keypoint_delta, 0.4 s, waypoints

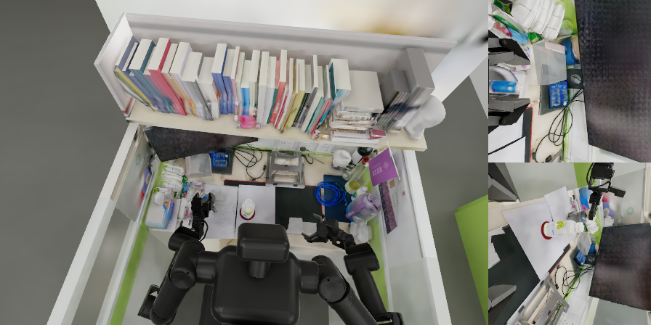R 317 1234 347, -74 42 52, 57 0 82, 106. L -185 1281 502, 3 38 92, 100 -2 -3, 49. Camera 1435, 2 88 48, 100 -2 0

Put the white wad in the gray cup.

R500500500498500497503500504 L476462535476572464470578436
